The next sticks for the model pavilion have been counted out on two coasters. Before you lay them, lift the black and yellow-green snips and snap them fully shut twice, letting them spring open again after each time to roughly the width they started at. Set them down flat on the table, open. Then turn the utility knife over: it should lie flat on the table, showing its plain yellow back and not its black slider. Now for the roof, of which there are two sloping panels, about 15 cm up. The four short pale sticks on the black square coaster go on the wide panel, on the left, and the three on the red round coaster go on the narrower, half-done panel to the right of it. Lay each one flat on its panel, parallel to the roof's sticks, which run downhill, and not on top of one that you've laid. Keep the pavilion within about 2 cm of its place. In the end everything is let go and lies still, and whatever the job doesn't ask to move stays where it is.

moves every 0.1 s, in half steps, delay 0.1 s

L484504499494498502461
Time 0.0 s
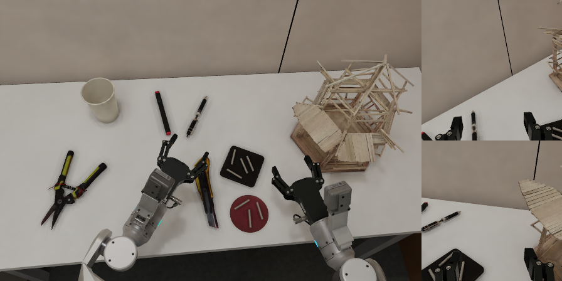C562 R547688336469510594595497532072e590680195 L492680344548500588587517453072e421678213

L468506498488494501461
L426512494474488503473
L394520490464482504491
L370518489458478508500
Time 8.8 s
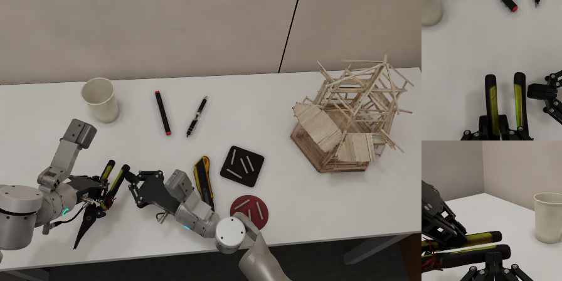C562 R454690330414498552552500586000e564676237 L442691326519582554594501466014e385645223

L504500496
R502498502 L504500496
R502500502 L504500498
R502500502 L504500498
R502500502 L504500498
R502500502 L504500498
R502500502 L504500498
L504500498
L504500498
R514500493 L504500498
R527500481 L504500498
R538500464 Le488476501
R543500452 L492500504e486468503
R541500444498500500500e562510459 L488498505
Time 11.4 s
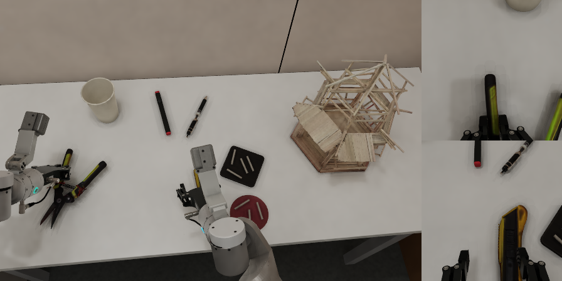C562 R495705330478570568596504527056e557681223 L410712344507582557599499489014e387643228

R525518517488514491500 L490520503
R512510507494506496500 L494506502502500502517
R502504502 L494500502502500502517
Re517496515 L494500502500500502514
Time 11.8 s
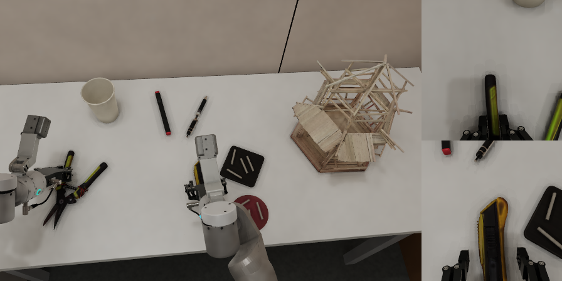C562 R499709333489576564598500518056e552679228 L410716345507582557599499489020e388644229

Re519498515 L494500500
R508500504 L494486494
L493472486
R500504498 L490452469
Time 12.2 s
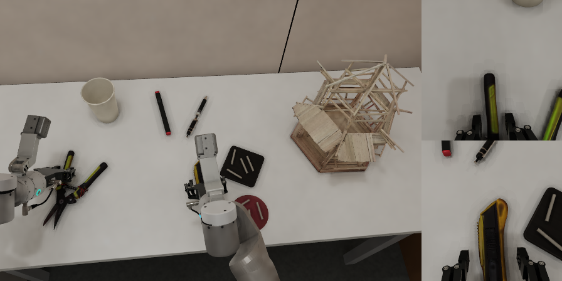C562 R499708333489576564598500518056e554679230 L410714344507582557599499489029e387643228

Re529494522 L488440457
Re535492526 L488450465
R508496504 L491468475
L495486488
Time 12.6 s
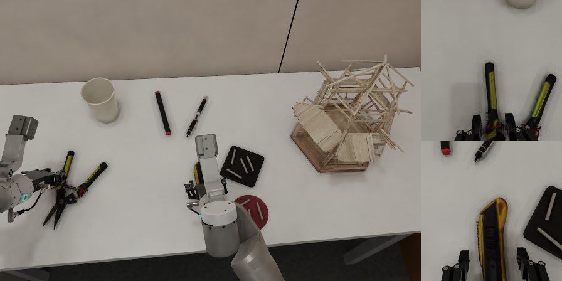C562 R499709333489576564598500518056e557678232 L409705337507582557599499489029e382638222

Re513496513 L494496496
Re515496513 L496500498
R504500502 L496500498
L494500500
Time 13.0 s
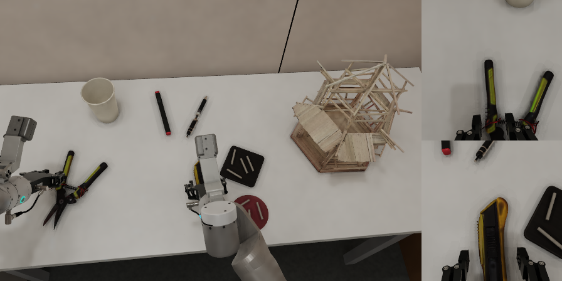C562 R499709333489576563598500518056e558678233 L409704336507582557599499489029e381637221

L494500500
L496500500
hold
hold
